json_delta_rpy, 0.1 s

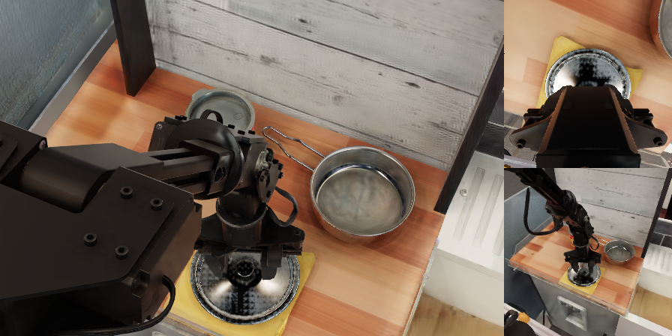R 251 16 27, 1 -2 -100, 40 -92 2, 30. Camera 1 -121 621, 48 25 -84, 46 -89 0

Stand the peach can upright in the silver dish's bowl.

{"arm": {"position": {"x": 0.4, "y": 0.7, "z": 6.1}, "rotation": {"roll": 0.0, "pitch": 0.1, "yaw": 0.0}, "grip": 0.64}}
